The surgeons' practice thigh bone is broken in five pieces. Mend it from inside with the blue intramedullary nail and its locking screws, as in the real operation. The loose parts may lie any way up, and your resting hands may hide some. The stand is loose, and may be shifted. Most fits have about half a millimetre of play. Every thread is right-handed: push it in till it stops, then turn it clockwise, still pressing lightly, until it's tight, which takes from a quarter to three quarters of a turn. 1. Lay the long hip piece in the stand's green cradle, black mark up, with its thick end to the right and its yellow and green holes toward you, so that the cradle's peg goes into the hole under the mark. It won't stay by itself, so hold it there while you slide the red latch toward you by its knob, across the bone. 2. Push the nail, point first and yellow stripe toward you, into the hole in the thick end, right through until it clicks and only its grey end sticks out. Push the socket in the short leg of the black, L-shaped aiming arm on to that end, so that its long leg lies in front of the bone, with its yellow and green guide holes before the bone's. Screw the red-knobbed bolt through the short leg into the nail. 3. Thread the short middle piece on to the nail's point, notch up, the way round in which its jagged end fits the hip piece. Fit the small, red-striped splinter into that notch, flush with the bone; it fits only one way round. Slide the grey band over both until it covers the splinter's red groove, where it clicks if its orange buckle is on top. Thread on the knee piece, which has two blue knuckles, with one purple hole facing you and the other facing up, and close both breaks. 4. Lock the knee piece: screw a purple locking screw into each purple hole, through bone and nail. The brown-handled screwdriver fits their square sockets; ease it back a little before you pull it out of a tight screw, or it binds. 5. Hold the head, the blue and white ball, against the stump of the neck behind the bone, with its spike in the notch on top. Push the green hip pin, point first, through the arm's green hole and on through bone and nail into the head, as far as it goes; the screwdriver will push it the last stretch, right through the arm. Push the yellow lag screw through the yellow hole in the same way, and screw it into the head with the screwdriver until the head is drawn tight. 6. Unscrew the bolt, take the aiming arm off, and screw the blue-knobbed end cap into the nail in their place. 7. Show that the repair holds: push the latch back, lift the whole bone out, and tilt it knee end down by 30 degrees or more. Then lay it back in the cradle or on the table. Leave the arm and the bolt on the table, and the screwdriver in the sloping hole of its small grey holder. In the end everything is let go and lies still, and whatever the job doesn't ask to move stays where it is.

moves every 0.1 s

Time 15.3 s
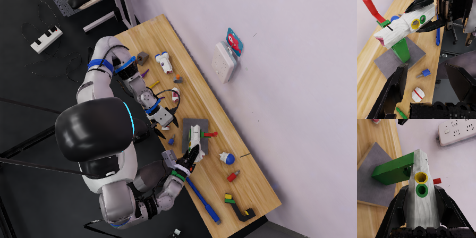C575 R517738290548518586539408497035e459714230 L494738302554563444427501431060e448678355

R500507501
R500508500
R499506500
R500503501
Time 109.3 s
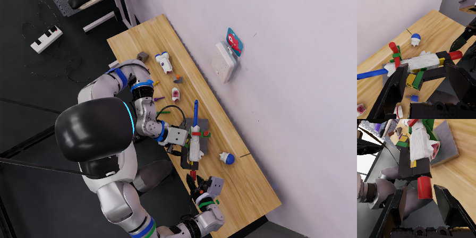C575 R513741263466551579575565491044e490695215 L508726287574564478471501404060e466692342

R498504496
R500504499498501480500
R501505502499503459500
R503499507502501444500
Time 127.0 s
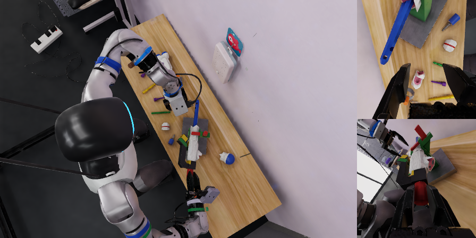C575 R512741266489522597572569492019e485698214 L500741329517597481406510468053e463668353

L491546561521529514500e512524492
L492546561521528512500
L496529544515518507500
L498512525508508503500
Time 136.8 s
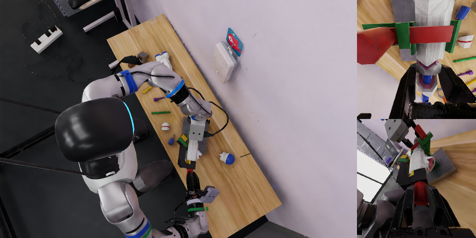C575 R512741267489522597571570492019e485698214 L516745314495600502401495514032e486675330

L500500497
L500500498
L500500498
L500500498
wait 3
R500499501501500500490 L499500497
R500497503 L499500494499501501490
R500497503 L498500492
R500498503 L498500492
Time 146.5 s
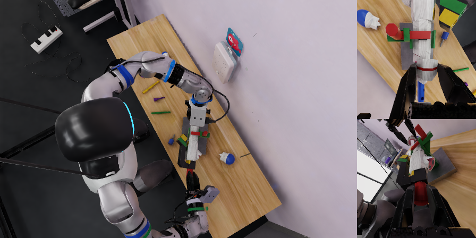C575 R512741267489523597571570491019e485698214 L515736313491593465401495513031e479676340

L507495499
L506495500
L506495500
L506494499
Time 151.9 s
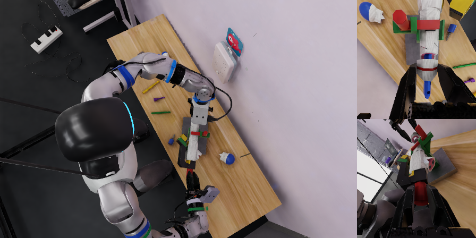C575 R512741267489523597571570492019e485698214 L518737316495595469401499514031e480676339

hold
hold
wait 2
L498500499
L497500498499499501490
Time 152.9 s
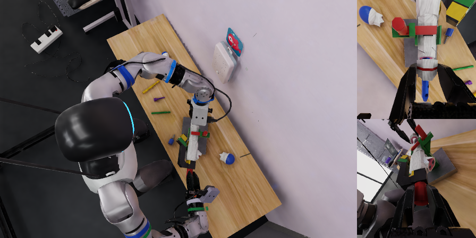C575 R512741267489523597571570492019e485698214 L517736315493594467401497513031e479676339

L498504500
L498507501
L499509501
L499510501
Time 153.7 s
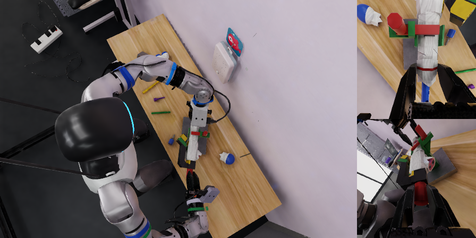C575 R512741267489523597571570492019e485698214 L517740314493594465401497512031e480678338

L497509502
L498509502
L497507503
L497505502
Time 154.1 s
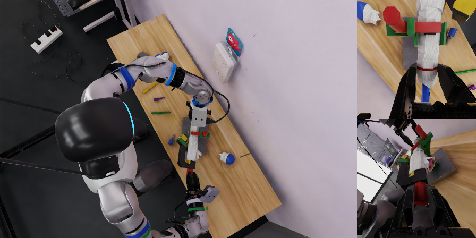C575 R512741267489523597571570492019e485698214 L517741314493594466401497512031e480679338

L497504501
L498504502
L498504502
L498503501
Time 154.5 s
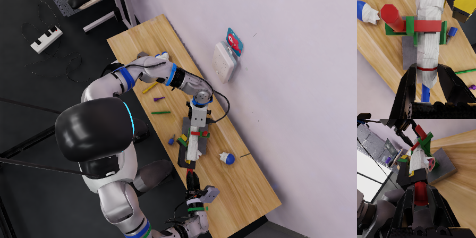C575 R512741267489523597571570492019e485698214 L517742315493594466401497512031e480679338

L498502501
L498502501
L498502501
L498502501
L499502501
L499502501
L499502501
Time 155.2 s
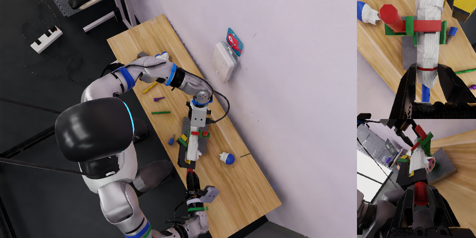C575 R512741267489523597571570492019e485698214 L517742315493594466401498512031e479679338

L499501500
L498501500
L498501500
hold
hold
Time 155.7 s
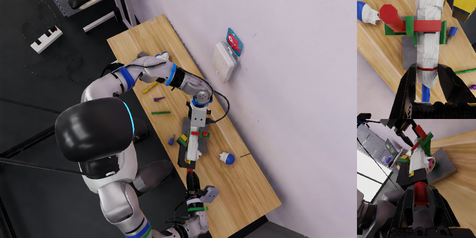C575 R512741267489523597571570492019e485698214 L517742315494594466401498513031e479679338

L499501500501500501514
L499501500501500501512
L499501500500500501509
L504496499
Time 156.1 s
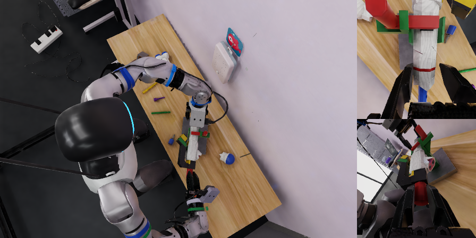C575 R512741267489523597571570492019e485698214 L515743315492594467401495512042e479680337

L504495498
L504496498
L503497499
L503498500
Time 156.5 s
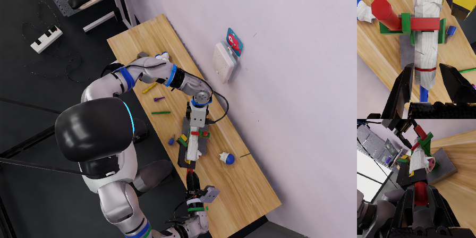C575 R512741267489523597571570492019e485698214 L516743315492594467401496512042e479680337

L502499500
hold
hold
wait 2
L501484506500500499500
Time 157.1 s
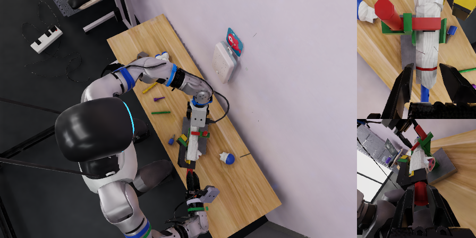C575 R512741267489523597571570492019e485698214 L516742315493594467401496512042e479679338

L503468512
L494476524507512491493
L485493534514523484493
L476509541520534478500
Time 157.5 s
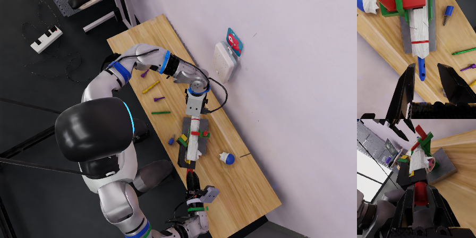C575 R512741267489523597571570492019e485698214 L515735327502598478404508526036e473672346

L475516539521538477500
L474519538522539477500
L474518542523537477500
L474517543523537476500
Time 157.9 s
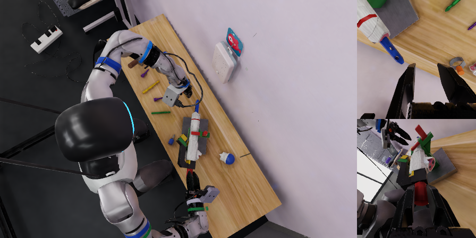C575 R512741267489523597571570492019e485698214 L506740343526596499428520566036e460668353

L474517543523538476500
L476516543523538476500
L476515543524538476500e464511504
L476514543524538475500e470519501
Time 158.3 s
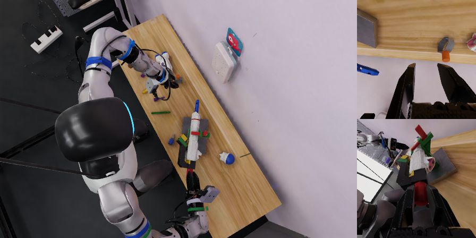C575 R512741267489523597571570492019e485698214 L496747357553585505469514594036e448670356

L481509548526538473500
L492501530517526481500
L493498517510513491500
L494499505503504499500
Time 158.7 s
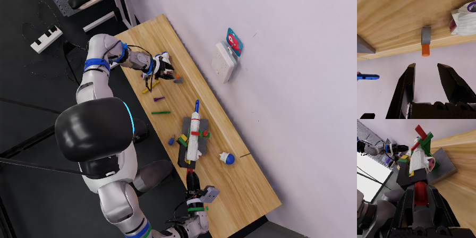C575 R512741267489523597571570492019e485698214 L495747367572570502497501600036e444676355

L491503503
L490505501
L490505501
L492504501
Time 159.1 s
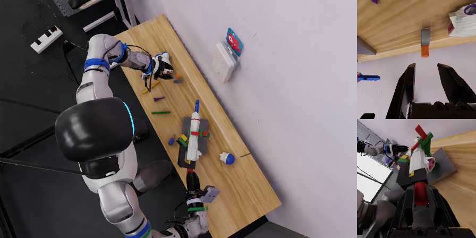C575 R512741267489523597571570492019e485698214 L494748367571571501497500600036e443676355

L494502502
L497501502
L498500501
hold
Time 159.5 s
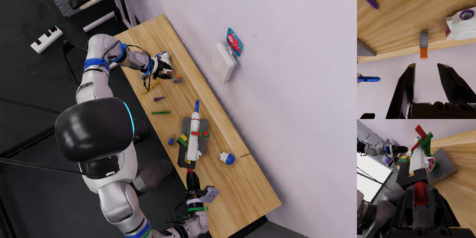C575 R512741267489523597571570492019e485698214 L493748367570571502497500600036e443676355

hold
hold
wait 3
L510510500
L519519500
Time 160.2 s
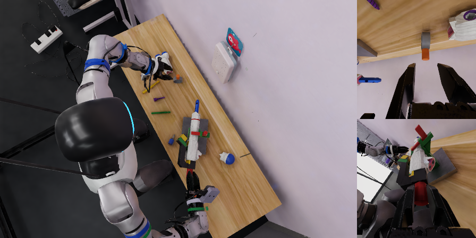C575 R512741267489523597571570492019e485698214 L494750366570571501499501600036e444678355

L521520501
L518512505
L514508508
L514509506
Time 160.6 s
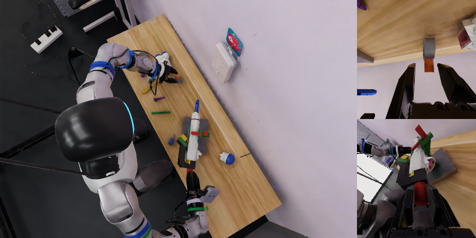C575 R512741267489523597571570492019e485698214 L499756366570572501499500600036e448685352

L511505505
L507501503
L504498503500499499465
L505498501500499499465
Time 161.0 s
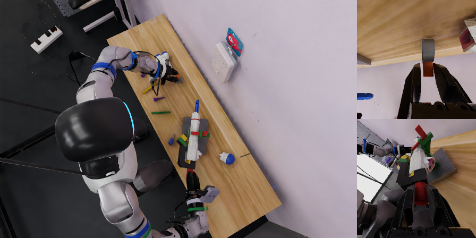C575 R512741267489523597571570492019e485698214 L501757367570572501499499600018e450687351

L505498501500499499480
L504498500500500499487
L503498500499500499487
L502499500500500499487
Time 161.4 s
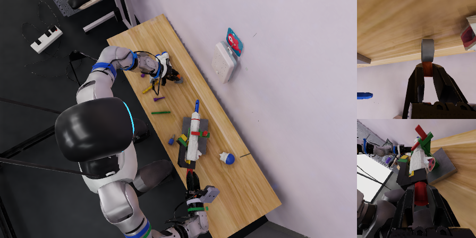C575 R512741267489523597571570492019e485698214 L501757367570571501499500600015e450687351

L502499501
hold
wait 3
L501488499
L501476498
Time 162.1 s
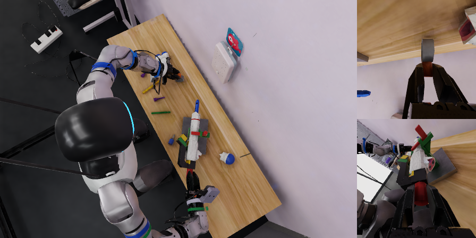C575 R512741267489523597571570492019e485698214 L502754368571570503497498600015e450685352

L514471473498505501490
L524473453498508503490
L533475437497511504490
L532477436498511505490
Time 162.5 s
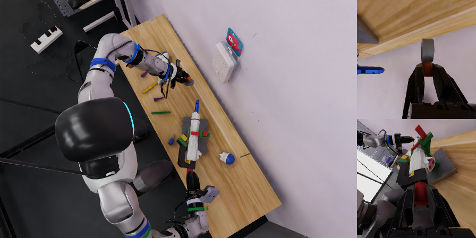C575 R512741267489523597571570492019e485698214 L513742355571570497504499600015e453675355

L526481442499509504490
L521484445499508503490
L510491450499506502490
L502495457499503501490
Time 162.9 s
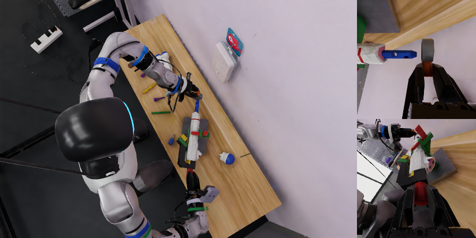C575 R512741267489523597571570492019e485698214 L520737338569572492512499599015e458672354

L496499463
L497498465
L498498474
L499498481
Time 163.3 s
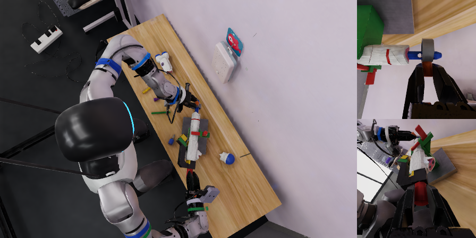C575 R512741267489523597571570492019e485698214 L518738330568573493512499599015e460674353

L500497489
L500497491
L500498493
L501498493
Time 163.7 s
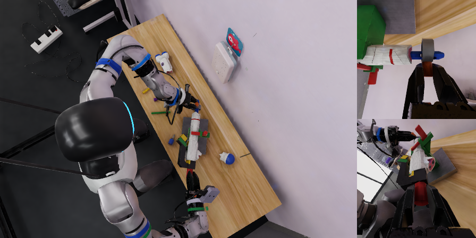C575 R512741267489523597571570492019e485698214 L518737329568573493512499599015e461674353

L501498494
L501498494
L500498495
L500499496
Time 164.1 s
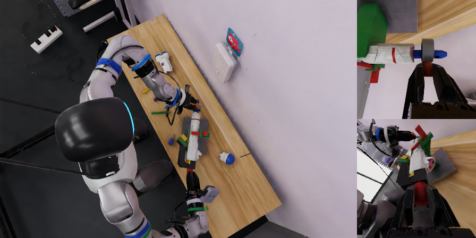C575 R512741267489523597571570492019e485698214 L518737327568573491513500599015e461674353

L500499498
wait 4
L501499499
L501498498500501501490
L502498497
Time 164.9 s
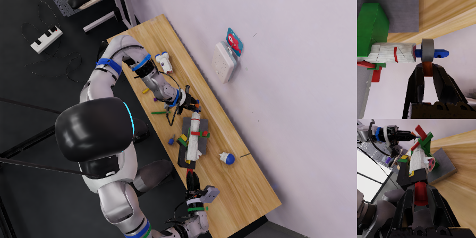C575 R512741267489523597571570492019e485698214 L519737327568573491514500599015e461674353

L502497497501501502490
L502498498
L501499498
hold
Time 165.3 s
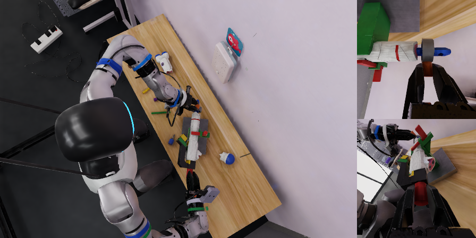C575 R512741267489523597571570492019e485698214 L519736326567574491514499599015e462673353

hold
hold
hold
hold
hold
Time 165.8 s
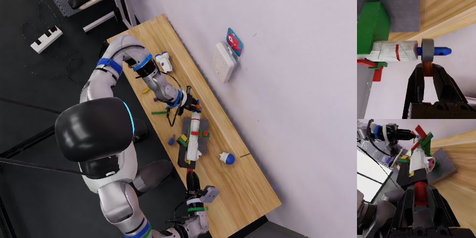C575 R512741267489523597571570492019e485698214 L519736326567574491514499599015e462673352

hold
L500499498
L500500496499500501490
L499500494
L499500495
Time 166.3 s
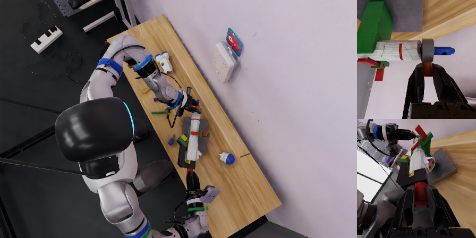C575 R512741267489523597571570492019e485698214 L519736325566574490514500599015e462673352

L499500495
L499500494
L499500494
L499500494
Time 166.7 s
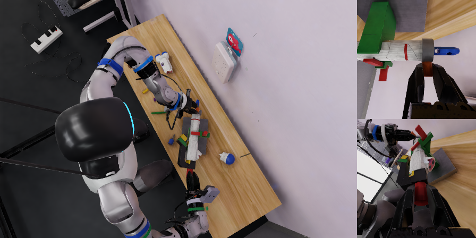C575 R512741267489523597571570492019e485698214 L519736323566574490514500599015e463674352

L499500493
L499500491
L499500493
L499500493
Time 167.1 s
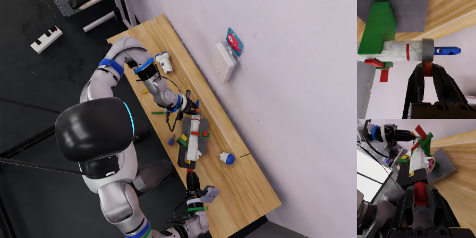C575 R512741267489523597571570492019e485698214 L519736322566574493513498599015e464674351

L499500494
L499500495
L499500497
L499500497
L500500497
L500500498
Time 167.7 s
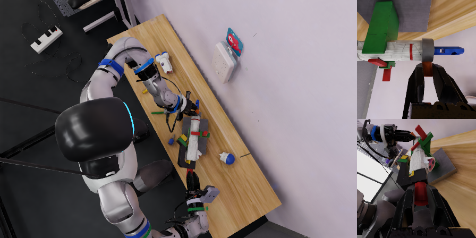C575 R512741267489523597571570492019e485698214 L518736321566574491514499599015e464675351

hold
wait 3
L500500498
L499500495
L499500493
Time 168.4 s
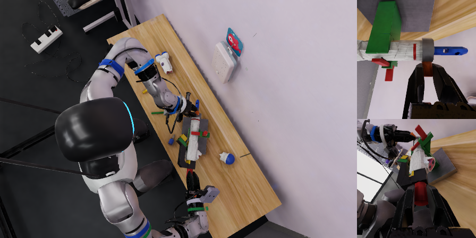C575 R512741267489523597571570492019e485698214 L518736319566574490514500599015e464675351

L499500492
L500500495
L500500498
hold
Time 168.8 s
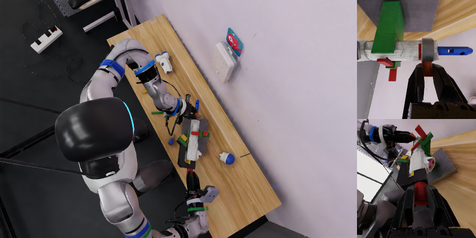C575 R512741267489523597571570492019e485698214 L518736318566574490514500599015e465676351

hold
L500500497
L500500495
L500500494
L500500494
